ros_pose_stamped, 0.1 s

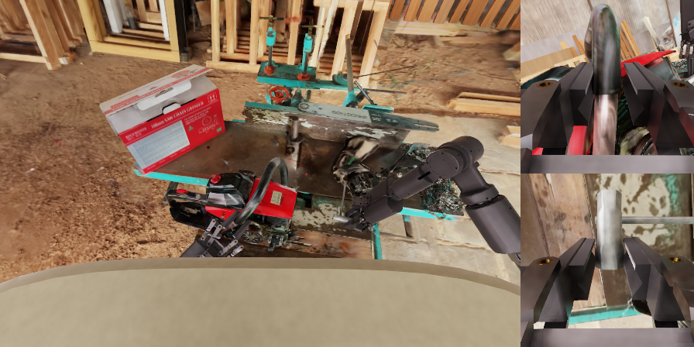R 431 -280 89, 7 23 -97, 95 -30 0, 25. L 375 50 214, 75 -65 12, -58 -73 -36, 24. Base. Head 0 56. Camera 121 0 805, 56 0 -83, 0 -100 0
right_pose: {position: {x: 0.4306, y: -0.2796, z: 0.0891}, orientation: {x: -0.799, y: -0.589, z: -0.098, w: 0.070}}
right_gripper: {position: 0.0246}
left_pose: {position: {x: 0.3750, y: 0.0503, z: 0.2137}, orientation: {x: 0.567, y: -0.341, z: 0.738, w: 0.130}}
left_gripper: {position: 0.0243}
base: {forward: 0.0000, left: 0.0000, turn_left: 0.000}
head: {pan: 0.000, tilt: 0.976}

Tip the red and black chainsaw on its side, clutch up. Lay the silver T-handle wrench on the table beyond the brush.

right_pose: {position: {x: 0.4305, y: -0.2797, z: 0.0890}, orientation: {x: -0.800, y: -0.588, z: -0.098, w: 0.070}}
right_gripper: {position: 0.0181}
left_pose: {position: {x: 0.3581, y: 0.0570, z: 0.2140}, orientation: {x: 0.561, y: -0.351, z: 0.736, w: 0.143}}
left_gripper: {position: 0.0000}
head: {pan: 0.000, tilt: 0.974}
